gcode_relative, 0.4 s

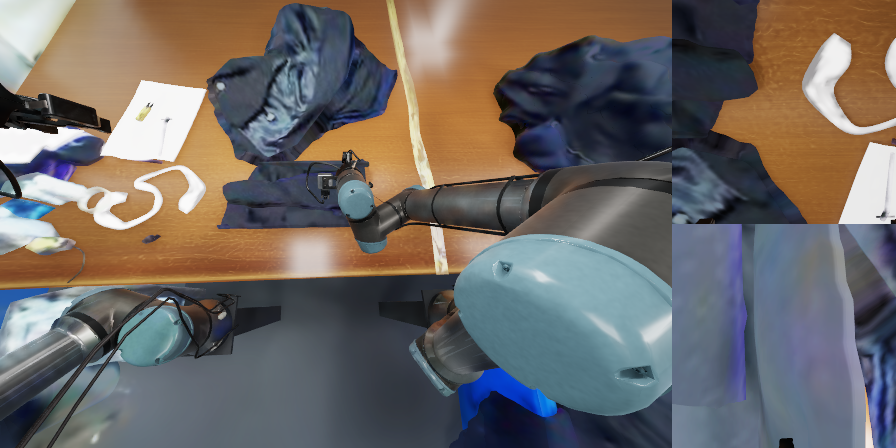R 482 -58 117, 75 -1 -66, 66 -1 75, 9. L 364 442 422, 48 -1 -88, 0 100 -2, 88. Camera 51 7 744, 34 -4 -94, -4 -100 3

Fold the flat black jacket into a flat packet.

T1 G91 G1 X-9.3 Y0.3 Z-11.6 A-0.3 B-2.2 C-0.1 S0.0
